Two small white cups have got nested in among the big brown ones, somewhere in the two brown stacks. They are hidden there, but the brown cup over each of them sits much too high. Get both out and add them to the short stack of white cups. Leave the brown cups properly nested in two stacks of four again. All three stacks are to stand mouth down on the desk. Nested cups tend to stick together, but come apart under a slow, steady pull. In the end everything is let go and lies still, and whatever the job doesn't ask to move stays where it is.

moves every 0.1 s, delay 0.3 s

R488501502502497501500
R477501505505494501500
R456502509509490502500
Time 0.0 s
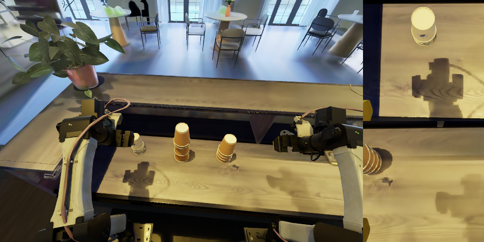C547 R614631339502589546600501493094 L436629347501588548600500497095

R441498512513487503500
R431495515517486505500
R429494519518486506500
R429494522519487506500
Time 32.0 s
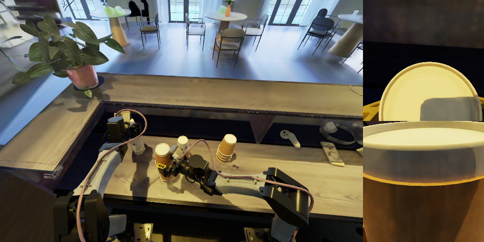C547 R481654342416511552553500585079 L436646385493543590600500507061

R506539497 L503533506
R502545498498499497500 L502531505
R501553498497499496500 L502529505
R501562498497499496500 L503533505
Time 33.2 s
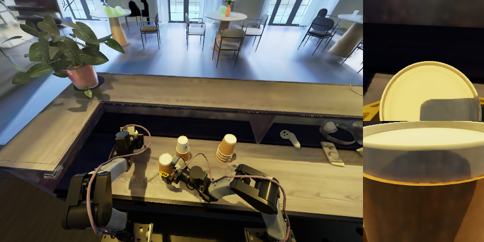C547 R482678343416508553553500585079 L435670385492542591600500508061

R502522496498499496500 L502505502
R502523496497499496500 L502505502
R502524496497499496500 L502505502
R502525496497499495500 L502505502
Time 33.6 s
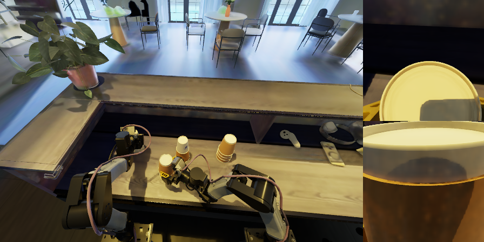C547 R482677343416506553553500585079 L435670385492542591600500508061

R502525496497499495500 L502505502
R502526496497499495500 L502505501
R502526496497499495500 L501505500
R502526496497499495500 L501505500
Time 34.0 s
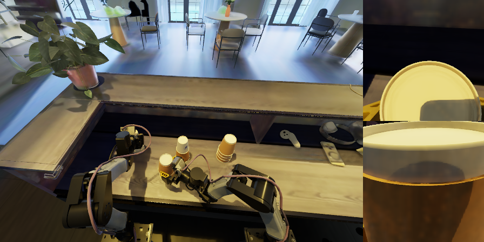C547 R482677343416505553553500585079 L435670386492541591600501508061

R502526496497499495500 L501505500
R502526496497499495500 L501505500
R502524496497499495500 L501505499
R502519496497499496500 L501505499
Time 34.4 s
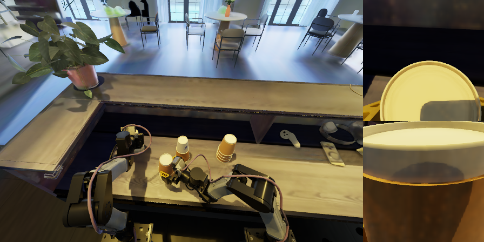C547 R482677343416505553553500585079 L435670386492541591600501508061

R502518496497499496500 L501505499
R502518496497499496500 L501505499
R502518496497499496500 L501505499
R502518497497499496500 L501505499
R502518497497500496500 L501505499
R502518497498500496500 L501505498
R502517497498499496500 L501505498
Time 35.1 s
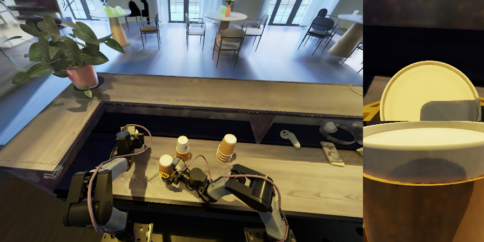C547 R482679343416506553553500585079 L435670386492541591600501508061

R502516497498499496500 L501505498
R502515496498499497500 L501505498
R502515497498500497500 L501505498
R502515497498499497500 L501504498
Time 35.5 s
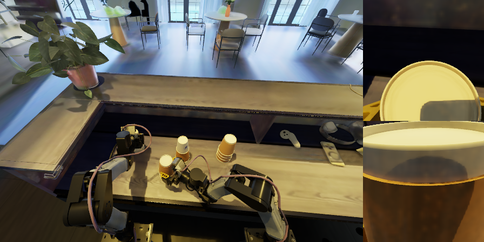C547 R482680343416506553553500585079 L435670386492541591600501508061

R502515497498500497500 L501504498
R502514496498499497500 L501504498
R502514497498499497500 L501504498
R502514497498499497500 L501504498
R502514497498500497500 L500504498
R502514497498500497500 L500504498
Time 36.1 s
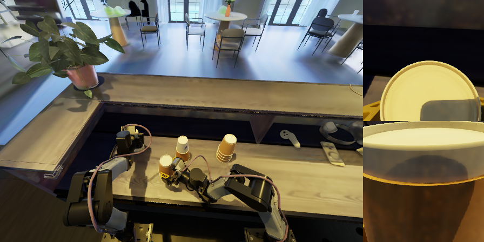C547 R482680343416507553553500585079 L435670386492541591600501509061

R502514497498499497500 L500504498
R502514497498499497500 L500504498
R502514496498499497500 L500504498
R502514497498499497516 L500504498498500500524
R502514497498500497516 L500504498499500500524
R502514497498500497510 L500499500501500500514
R502514497498499497500 L499490503505500500500
R502514497498499497500 L499486504506500500500
R502514496498499497500 L499485504507500500500
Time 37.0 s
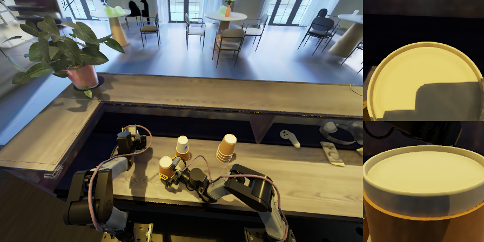C547 R482680343416507553553500585094 L436675385492548588600501508083

R513511489498499497500 L500479492507500500500
R524508482498499497500 L500473480506500500500
R538502477498499497500 L503459464507500500500
R544484478 L505444456509500501500
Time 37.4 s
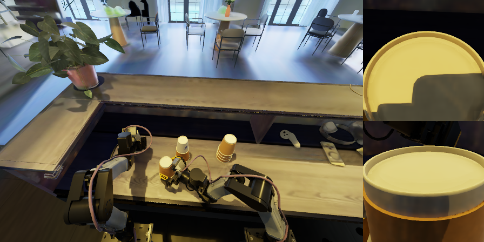C547 R482680342416507553553500585094 L436675384492549587600501508083

R545477493502499503500 L514437464509504500500
R544482507503499504500 L520441473507509500500
R546498524501498502500 L532456481503513500500
R548510531500497500500 L543462484503517500500
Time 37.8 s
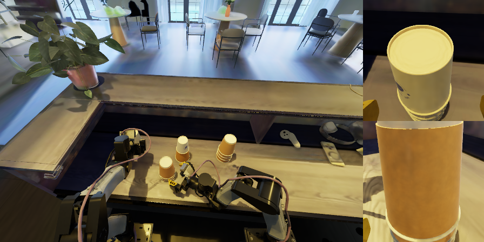C547 R497682336417513554554500584094 L439663371494545589600501506083

R545508536501495500500 L557467482503525500500
R540508535502493500500 L563468480504531500500
R528512524501491499500 L567471480505534500500
R518510515500491499500 L572474480505537500500
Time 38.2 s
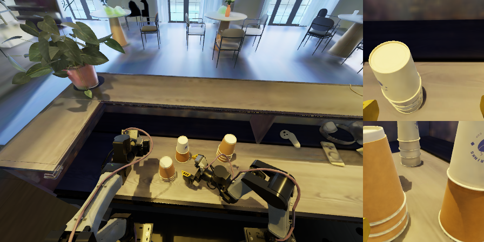C547 R515681351420510559559501581094 L452656365509549587600499490083

R505511500499491498500 L571480480506535499500
R497512490498492498500 L568485483507532498500
R495512489497494498500 L553494487507524498500
R496512491497496498500 L541498491508518498500
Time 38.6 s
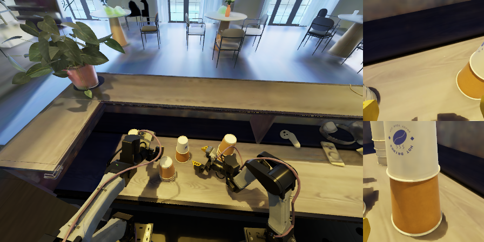C547 R525682361419509558558500581094 L474656358538554575590498456083

R497511492497496498500 L522489499510510497500
R497511493497497498500 L511481504511505496500
R498511493497497498500 L504475508512502495500
R498511494497497498500 L504474509512502495500
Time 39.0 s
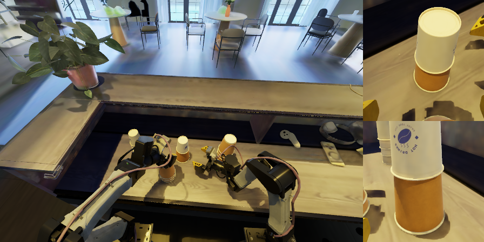C547 R524683360417509555556500583094 L487661353552557564579496439083

R498511494497497498500 L504475508512502495500
R498511494497498498500 L504475508512502496500
R498511494497498498500 L503476508512502496500
R498511494497498498500 L503476508512502496500
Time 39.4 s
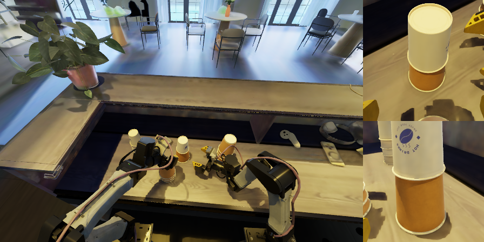C547 R524683360417509555555500583094 L488661352553557563578496438083

R498511494497498498500 L503476508511501496500
R498511494497498498500 L503476508511501495500
R498511494497498498500 L503476508511501495500
R498511494497498498500 L503476508511501495500
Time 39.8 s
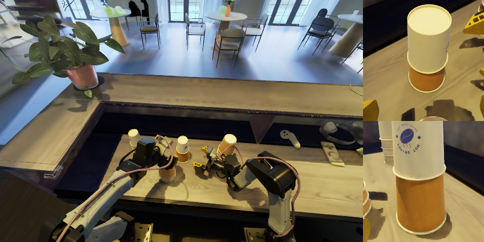C547 R524683360417509555555500584094 L488661352553557563578496437083

R499510495498498498500 L503476508511501495500
R499507496 L503476508511501496500
R500505498 L503478507510501496500
R500503499 L502482506509501497500
R500503499 L501485505507501497500
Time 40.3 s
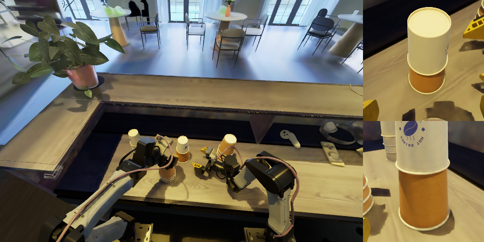C547 R524685359416511553554500584094 L489660353554555564577497437083

R500502499 L501486504507501498500
R500502499 L500487504506500498500
R500502499 L500487504506500498500
R500502499 L500487504506500498500
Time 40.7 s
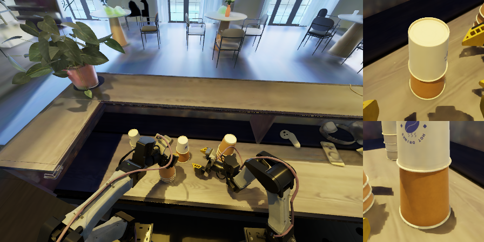C547 R524685359416511553553500585094 L489658353555553565577497436084

R500502499 L501488504506500498500
R500502499 L501488504506500498500
R500502499 L500488504506500498500
L500488504506500498500
L500488504506500498500
L500488504506500498500
L501488504506500498500
L500490503505500498500
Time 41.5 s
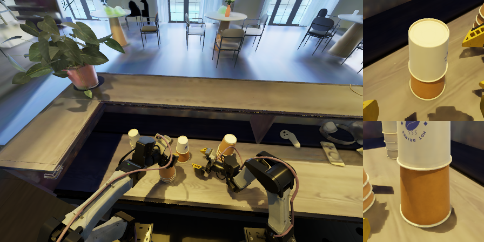C547 R524685358416512553553500585094 L489658353555553565577498436084

L500494503503500499500
L500497502
L500498501
L500498501
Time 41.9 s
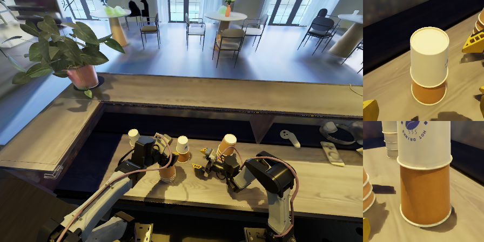C547 R524686358416512553553501585094 L489656354556549567577499436084

L500498501
L500498501
L500498501
L500498501
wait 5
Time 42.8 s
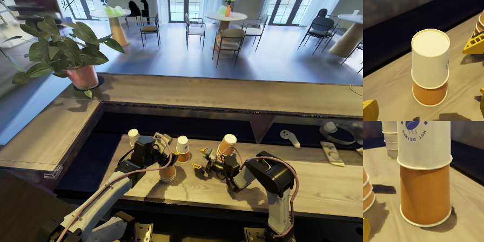C547 R524686358416512553553501585094 L489655354556549567577499436084

R489507507 L512504511
R478515514502500501500 L524508522501500500500
R468522521501501501500 L534515532
R466521526501502501500 L538513537
R468508528502504502500 L534505539505497497500
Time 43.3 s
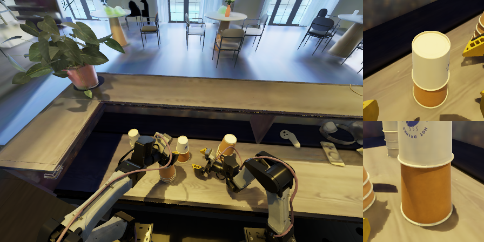C547 R521689358415513551552501586094 L491657356556549567577500436084

R470501530502504502500 L531501539506497496500
R472499529501504501500 L527501536505497496500
R475501527500504501500 L526502533504497496500
R487504518498504500500 L517500522503497497500
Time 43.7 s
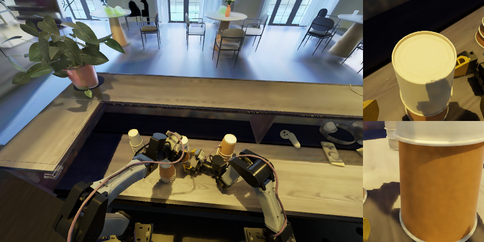C547 R508695364414512549550500587094 L501666366556552565575500434084

R497505510498504500500 L509498512502498498500
R501501506499503500495 L505497504501498499495
R501499506499503501495 L504497503500498499495
R501499506499503501494 L504498503500498499494
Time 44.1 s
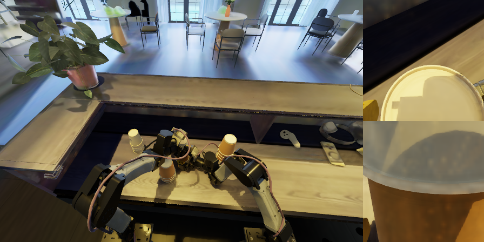C547 R502696369415512550551500586094 L506669372556550566576501435083

R501498506500503501494 L504498503500498499494
R501498505500503501494 L504498503499498499494
R501498505500503501494 L504499503499498499494
R501498505500502501494 L504499503499499499494
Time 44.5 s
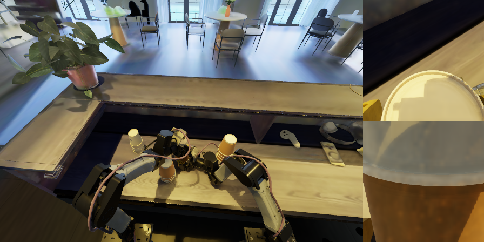C547 R502697369415512551551500586087 L506668373556549567576501435077

R501498505500502501494 L504499502499499499494
R501498505500502501495 L504499502499499499494
R501498505500503501495 L504499502499499499494
R501498505500503501507 L504499503499499499494
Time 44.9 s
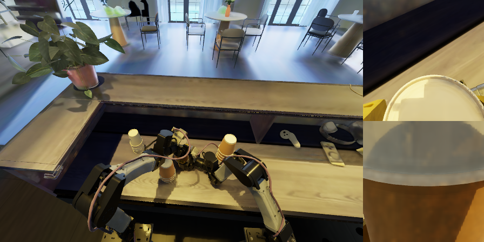C547 R503697369415513551551500586081 L506668373556549567576501435069

R501498505 L503499503500498500494
R501498505 L502499504500498500494
R501498505 L502499504500498500494
R501498505 L502499503500498500495
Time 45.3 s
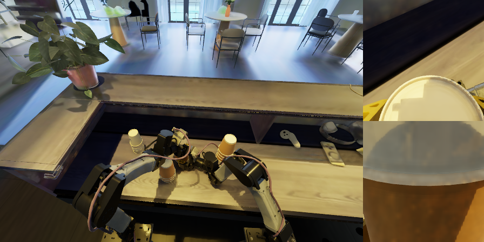C547 R503697369415513551551500586081 L506668373557549566576500435061

R501498505 L502499503500498500495
R502499503498502499500 L504482506503499498507
R503500501495502498500 L506466508506499496500
R504499500495502497500 L506458509507499495500
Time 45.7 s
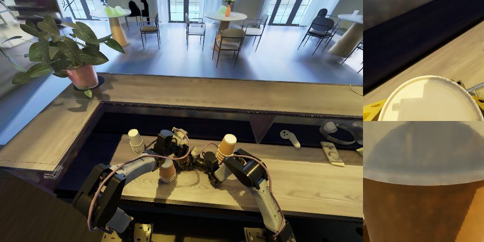C547 R503697369415513551551500586081 L506668372557549566576500435059

R505499500494502496500 L507450510509498494500
R505501499494502495500 L507445510511498492500
R506503498494502495500 L507441510512498491500
R506507496493502494500 L507440510513499490500
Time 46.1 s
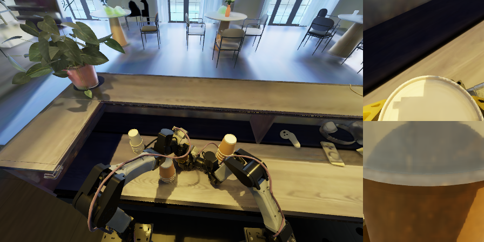C547 R502695370415512551552501586081 L506666373556550566576501435059

R507511495492502493500 L508437511514499489500
R507513495491501493500 L508434511515498488500
R507515494491501493500 L508431511515498488500
R507518494490501492500 L508428511516498488500
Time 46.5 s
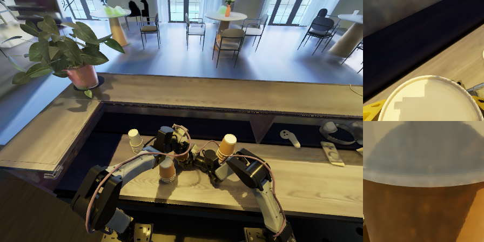C547 R502691370415511552552501585081 L507663373556549566576501435059

R507520493490501492500 L508426511517498487500
R507523492489501491500 L508423511518498486500
R507525491489500491500 L508421511518499486500
R508527490488500490500 L508419511519499486500
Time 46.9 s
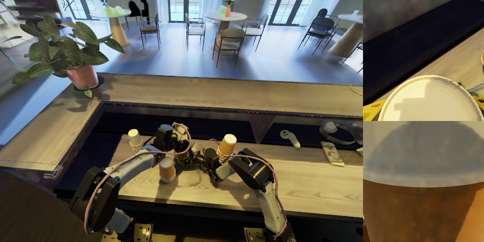C547 R502688371415511552553501585081 L507660374557548567576502435059

R508529490487500490500 L508416510520499485500
R507531489487500490500 L507418510519499485500
R507533488487499490500 L507421509519498485500
R506533490490499491500 L506424507515498488500
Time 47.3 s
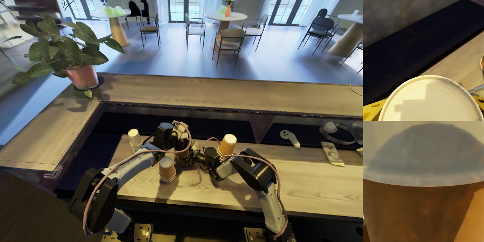C547 R502685371416510553553501585081 L507656374557547567576502435059

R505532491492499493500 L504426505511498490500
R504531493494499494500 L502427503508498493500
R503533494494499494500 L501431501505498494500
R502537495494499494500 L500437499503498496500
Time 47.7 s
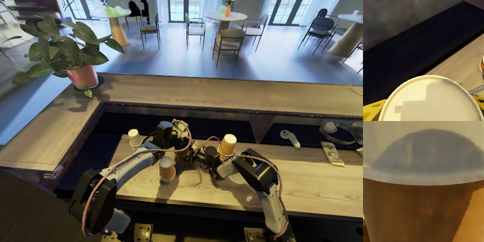C547 R502682371416508553554500584081 L507654374557548567576502435059

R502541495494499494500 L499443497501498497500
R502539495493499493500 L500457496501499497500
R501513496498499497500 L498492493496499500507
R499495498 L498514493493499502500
